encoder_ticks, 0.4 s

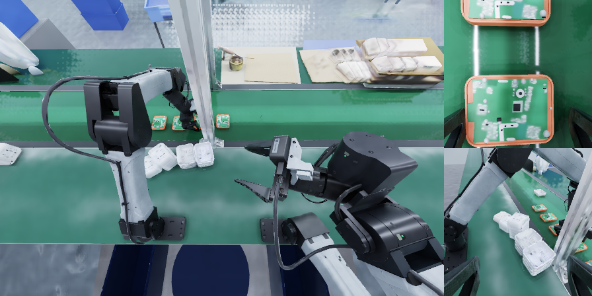R joints 15 31 35 -28 -54 -24, 150 -50 256, 31 92 -24, 95 -30 5, 78. L joints -5 135 106 -62 25 83, 440 121 14, -4 -42 -91, -100 -2 5, 94. Camera 52 -1 554, 42 1 -91, 2 -100 -1
2218,2405,2445,1726,1432,1780,78,1993,3580,3255,1346,2331,2996,94

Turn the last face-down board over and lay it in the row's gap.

2218,2405,2445,1726,1432,1780,79,2010,3551,3402,1178,2328,3015,95
